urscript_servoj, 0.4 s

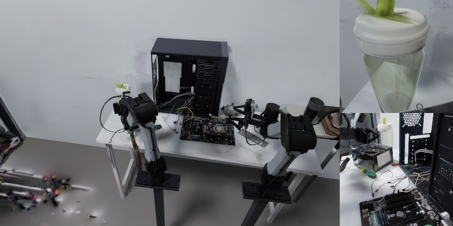R joints 0 83 28 47 -69 -7, 310 -92 203, 36 93 -5, 93 -36 -2, 97. L joints 38 104 39 55 17 4, 402 501 146, 92 35 -17, 35 -94 -1, 94. Camera -577 120 979, 74 9 -67, 12 -99 0
servoj([0.0035, 1.4519, 0.4826, 0.8120, -1.1975, -0.1299]) # right
rq_move(3) # right
servoj([0.6590, 1.8181, 0.6720, 0.9678, 0.2893, 0.0651]) # left
rq_move(11) # left

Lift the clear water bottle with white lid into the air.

rq_move(0) # right
servoj([0.6634, 1.8113, 0.6594, 0.9841, 0.2930, 0.0386]) # left
rq_move(8) # left
